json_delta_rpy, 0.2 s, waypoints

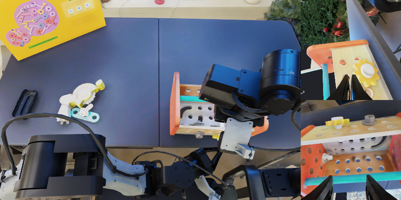R 151 -161 179, 30 -8 -95, 21 98 -1, 43. L 80 -154 74, 46 -87 -16, 6 21 -98, 6. Camera -71 52 670, 48 -3 -88, -4 -100 1

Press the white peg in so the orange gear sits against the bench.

{"right": {"position": {"x": -0.1, "y": -0.3, "z": 0.5}, "rotation": {"roll": 0.5, "pitch": -0.2, "yaw": -0.1}, "grip": 0.44}, "left": {"position": {"x": -24.7, "y": 22.4, "z": 7.4}, "rotation": {"roll": 0.8, "pitch": 0.6, "yaw": 0.1}, "grip": 0.05}}
